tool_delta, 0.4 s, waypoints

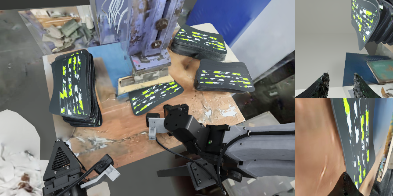R 149 554 223, -22 60 77, -18 -80 58, 0. L -130 424 59, -38 11 92, 5 99 -10, 29. Camera 574, 13 90 41, 99 -14 0

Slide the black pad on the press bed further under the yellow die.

R502491507500501499500 L500500500500500500501
